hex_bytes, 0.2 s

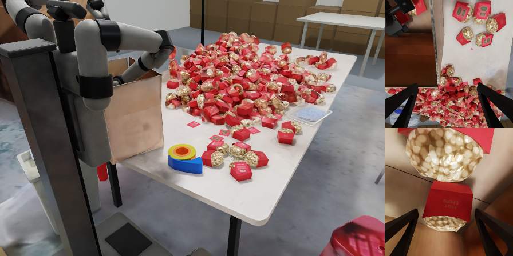R -269 655 1111, 11 99 -6, 50 -1 87, 86. L -363 322 1321, 18 98 12, -58 1 82, 89. Camera 705, 0 49 87, 100 0 0

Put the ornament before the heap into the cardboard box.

7F77F4801800800800011800800800800800800019
